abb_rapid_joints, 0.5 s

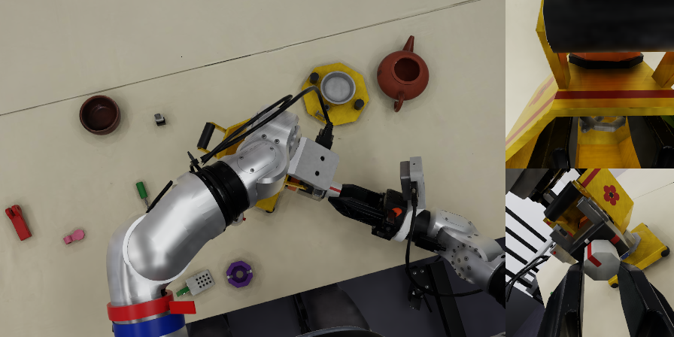R joints -4 -69 41 -8 93 -11 46, 232 -111 90, 55 84 2, 61 -38 -70, 23. L joints -111 18 -97 21 -28 32 -72, 295 -22 100, 0 0 -100, -84 55 0, 33. Camera 139 34 833, 21 -5 -98, -22 -97 0
T_ROB_R: MoveAbsJ [-4.0,-69.3,40.7,-8.3,93.3,-10.8,45.5], vmax, fine, tool0;
T_ROB_R: g_MoveTo 23.3;
T_ROB_L: MoveAbsJ [-111.1,18.5,-97.1,21.0,-28.1,32.2,-71.5], vmax, fine, tool0;
T_ROB_L: g_MoveTo 32.9;

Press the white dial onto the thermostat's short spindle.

T_ROB_R: MoveAbsJ [-4.0,-69.3,40.7,-8.2,93.3,-10.6,45.5], vmax, fine, tool0;
T_ROB_R: g_MoveTo 38.3;
T_ROB_L: MoveAbsJ [-111.2,18.5,-96.8,20.2,-28.4,32.3,-71.0], vmax, fine, tool0;
T_ROB_L: g_MoveTo 47.9;
